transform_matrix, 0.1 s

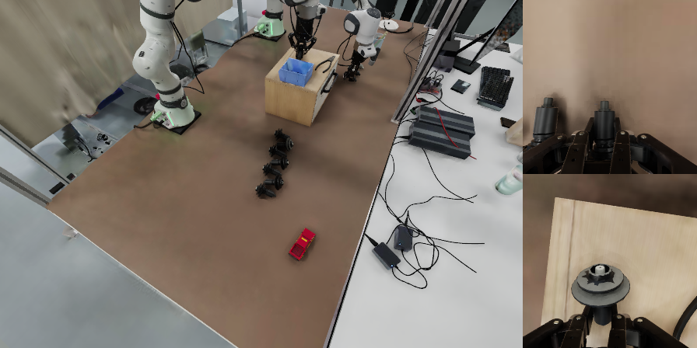R 436 -48 236, -5 2 -100, 98 21 -4, 26. L 677 224 23, -2 4 -100, 3 -100 -4, 27. Camera 845 -1142 858, -29 49 -82, 87 49 -2
right matrix: -0.213 0.976 -0.048 0.436 0.977 0.214 0.020 -0.048 0.030 -0.042 -0.999 0.236; gripper: 0.026
left matrix: 0.999 0.028 -0.019 0.677 0.029 -0.999 0.035 0.224 -0.018 -0.036 -0.999 0.023; gripper: 0.027

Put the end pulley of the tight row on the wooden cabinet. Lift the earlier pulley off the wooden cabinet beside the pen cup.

right matrix: -0.196 0.981 0.000 0.435 0.981 0.196 -0.005 -0.054 -0.005 -0.001 -1.000 0.234; gripper: 0.000
left matrix: 1.000 0.020 -0.004 0.682 0.020 -1.000 0.004 0.215 -0.003 -0.004 -1.000 0.025; gripper: 0.000
